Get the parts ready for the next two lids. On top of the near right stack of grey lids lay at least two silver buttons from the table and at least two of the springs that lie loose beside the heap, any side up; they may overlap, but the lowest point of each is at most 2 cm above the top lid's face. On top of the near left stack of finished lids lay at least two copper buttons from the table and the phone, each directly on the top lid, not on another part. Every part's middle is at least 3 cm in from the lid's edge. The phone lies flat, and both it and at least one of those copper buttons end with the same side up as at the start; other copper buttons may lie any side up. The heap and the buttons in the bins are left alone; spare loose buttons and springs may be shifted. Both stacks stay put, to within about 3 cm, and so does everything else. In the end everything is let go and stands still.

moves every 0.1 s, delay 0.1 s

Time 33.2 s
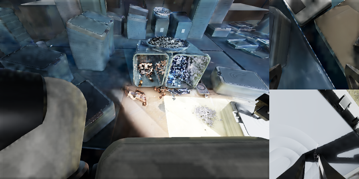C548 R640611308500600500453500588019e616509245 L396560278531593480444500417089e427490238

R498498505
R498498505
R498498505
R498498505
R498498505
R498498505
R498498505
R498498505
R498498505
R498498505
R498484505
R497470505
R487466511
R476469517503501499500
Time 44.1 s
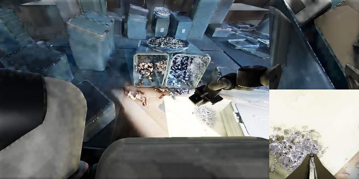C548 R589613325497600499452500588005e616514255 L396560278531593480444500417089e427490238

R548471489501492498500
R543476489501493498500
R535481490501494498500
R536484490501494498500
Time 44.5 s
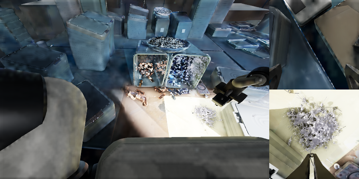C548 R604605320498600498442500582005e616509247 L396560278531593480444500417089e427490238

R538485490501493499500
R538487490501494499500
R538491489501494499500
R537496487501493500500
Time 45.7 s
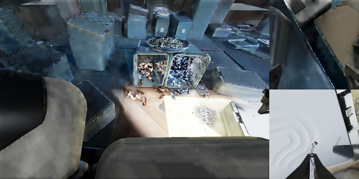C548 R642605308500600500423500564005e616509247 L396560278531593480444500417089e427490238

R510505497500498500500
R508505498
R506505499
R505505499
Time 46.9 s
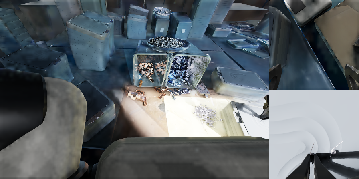C548 R646611306499600499422500563008e617513250 L396560278531593480444500417089e427490238

R503499502501500499511
R500499503
R501499503
R501499503
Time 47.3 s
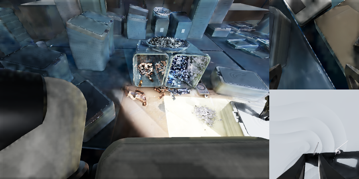C548 R647611306500600499422500563018e617512250 L396560278531593480444500417089e427490238

R501499503
R501499503
R501499503
R501499503
R500499503
R500499503
R500499503
R501499502
R501499502
R501484503
R501469503
R489466510501497499500
R478473516502494499500
R474484514500493500500
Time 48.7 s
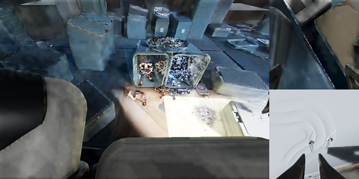C548 R643602309500600500420500560018e617510248 L396560278531593480444500417089e427490238

R473491514500493500500
R470495516500491500500
R467498518500491500500
R469498519501491500505
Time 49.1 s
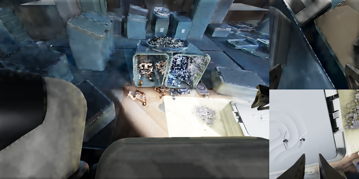C548 R634600314500600500415500553018e616509248 L396560278531593480444500417089e427490238

R469498519501490500505
R469498518501490499500
R469499519501490499500
R468499520501490500500
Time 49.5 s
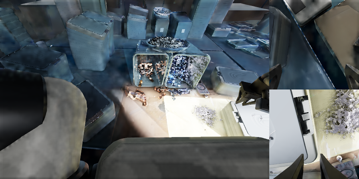C548 R620601321500600500408500540022e616511252 L396560278531593480444500417089e427490238

R469500519500490500500
R468501519501490499500
R467502521501489499500
R469502520501489499500
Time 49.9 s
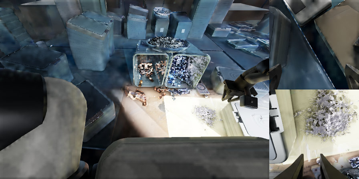C548 R609603326500600499404500530022e616513257 L396560278531593480444500417089e427490238

R469504520501489500506
R469507518501489500506e501515518
R471508517501489499500e500516518
R470512512499489499500
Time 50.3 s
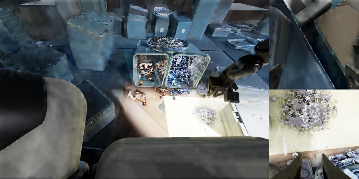C548 R595605336499600503401498515027e615518266 L396560278531593480444500417089e427490238

R470512512498489499500
R470509515500489500500
R474508517501490499500
R473509516500491499500
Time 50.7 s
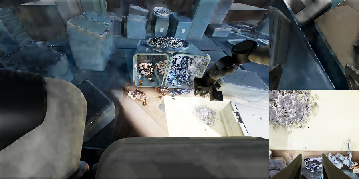C548 R583610341499600502400499501027e613525274 L396560278531593480444500417089e427490238

R473509516500491499500
R473511517500491499505
R476513516500492499505
R478513513500493499500
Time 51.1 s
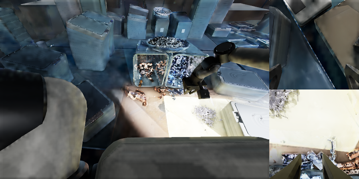C548 R572615347499600501401499490031e609531282 L396560278531593480444500417089e427490238

R485509508500494499500
R490507507500496499500e494514509
R493507507
R494508505
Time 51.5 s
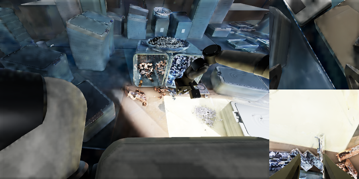C548 R565618350498600502401498484031e605536287 L396560278531593480444500417089e427490238

R495507504
R497505504500499499500
R498503504
R499502503
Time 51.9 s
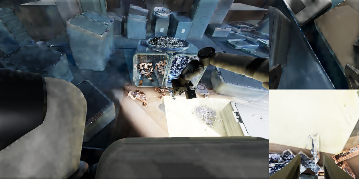C548 R563621351498600501401498484031e604539289 L396560278531593480444500417089e427490238

R500501503500499499500
R500502503
R500502503
R500501503
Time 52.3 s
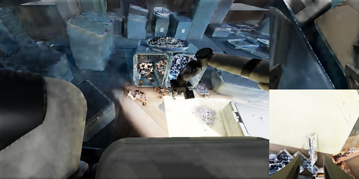C548 R562622352498600501401498483031e603540290 L396560278531593480444500417089e427490238

R502499503
R503498502
R504498501
R504498501
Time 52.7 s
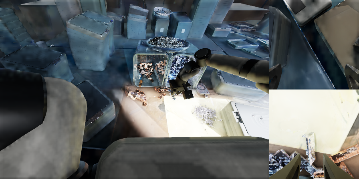C548 R561623352498600501402498483031e602541291 L396560278531593480444500417089e427490238

R504498501
R504498501
R503498501
R503498501
R502499501
hold
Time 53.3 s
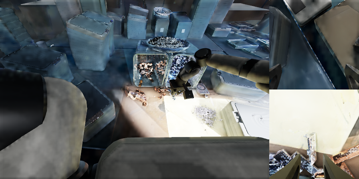C548 R561623352499600501402499483031e602541291 L396560278531593480444500417089e427490238

hold
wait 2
R500506500500497499500
R499512501500494499500
R496513500499495500500
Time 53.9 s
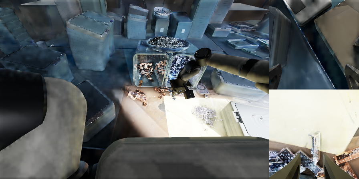C548 R563624354502600502402502479031e602542291 L396560278531593480444500417089e427490238

R494513497498498502500
R495509499
R496508499
R496507498
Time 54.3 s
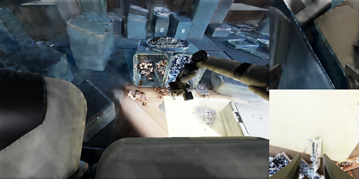C548 R563628353502600501403502477031e601545292 L396560278531593480444500417089e427490238

R496507498
R497506499
R496506499
R496506500
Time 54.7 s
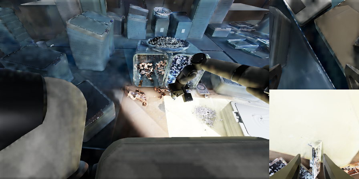C548 R563630353502600501403502477031e600547292 L396560278531593480444500417089e427490238

R496504500
R496502499500500501495
R496500499500500501495e499496501
R496500499500500501492
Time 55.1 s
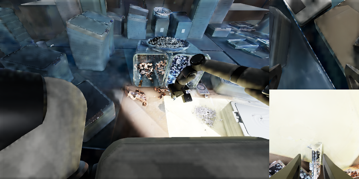C548 R562631353501600500403501477026e600548292 L396560278531593480444500417089e427490238

R497500501500500501492
R498499503501501501492
R498499502500500501492
R498499500500500501492
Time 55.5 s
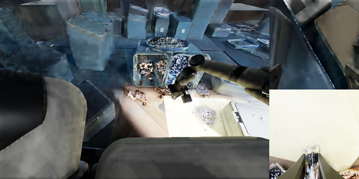C548 R562632353501600500403501477015e600547293 L396560278531593480444500417089e427490238

R499499500500500500494
R500499499500500500495
R500498501500500500495
R500500500500500500495
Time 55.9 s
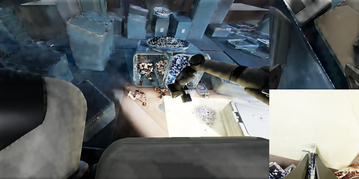C548 R562632353500600501403501477005e600547293 L396560278531593480444500417089e427490238

R500500499500500500495
hold
hold
R500500500500500500506
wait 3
R501484499
R502468498
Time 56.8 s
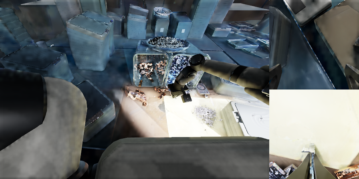C548 R561631352499600500403499477004e601544291 L396560278531593480444500417089e427490238

R516460490501504499500
R532463481502509499500
R540476474500511498500
R539484475500511498500
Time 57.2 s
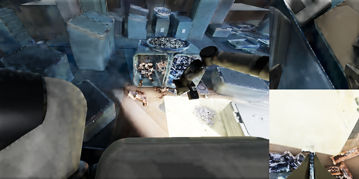C548 R569618346498600500401498486005e607534285 L396560278531593480444500417089e427490238

R531486478500510498500
R528484478501510499500
R529484479501511499500
R530485478500510499500
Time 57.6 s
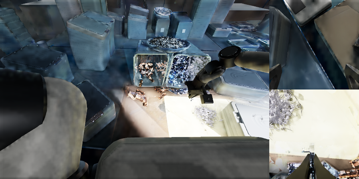C548 R580613337500600501400500500005e613525273 L396560278531593480444500417089e427490238

R529485478500511500500
R528484477500511500500
R527484478501511500500
R527484479501511500500
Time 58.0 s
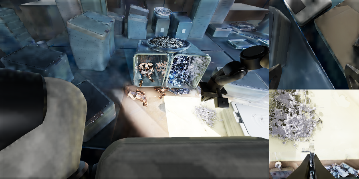C548 R591608329500600501401500515005e616518262 L396560278531593480444500417089e427490238

R527485477500512500500
R528485478500512500500
R527487478501511500500
R527488477501511500500
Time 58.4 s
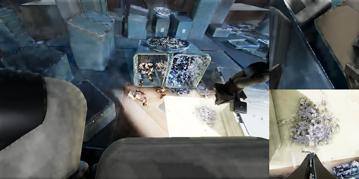C548 R602603320500600501405500530005e616511251 L396560278531593480444500417089e427490238

R527490476500511500500
R528491477500511500500
R528493476501511500500
R529495476501511500500
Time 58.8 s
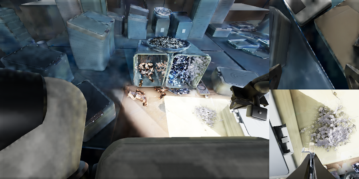C548 R612601311499600501410499544005e615506242 L396560278531593480444500417089e427490238

R530496476500511499500
R531498476500510499500
R532499476500510499500
R530504477500509499500
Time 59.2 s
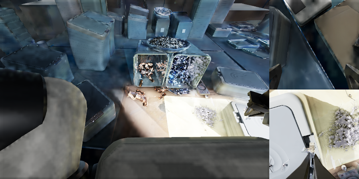C548 R622600302499600501417498555005e614504236 L396560278531593480444500417089e427490238

R525507480500507499500
R520510481499505500500
R517508485499504500500
R514505489500504499500
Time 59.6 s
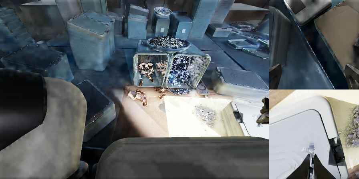C548 R630603296499600502421498561005e613503234 L396560278531593480444500417089e427490238

R510506492
R508507493
R507508494
R506507495
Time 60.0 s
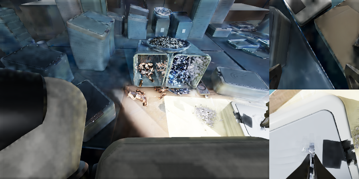C548 R633606294499600502422498563005e613503233 L396560278531593480444500417089e427490238

R505505496
R504505496
R504505497
R504505497
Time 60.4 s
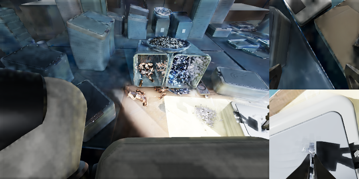C548 R634607293500600502423498563005e613503234 L396560278531593480444500417089e427490238

R503504498
R502503498499499500530
R501502499499499500530
R501501499499500500521
